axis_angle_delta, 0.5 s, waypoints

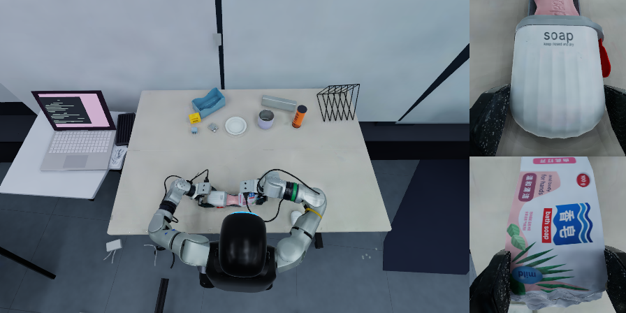R 249 -57 92, -3 18 -98, 100 4 -2, 60. L 250 130 28, -2 -77 -63, -100 1 2, 67. Camera -85 20 1071, 46 3 -89, 6 -100 0

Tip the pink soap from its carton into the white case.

right position: 0.2 0.9 0.0; rotation: -0.07 0.09 -0.99 1.3; gripper: 1.9
left position: 0.0 0.0 0.0; gripper: 2.6
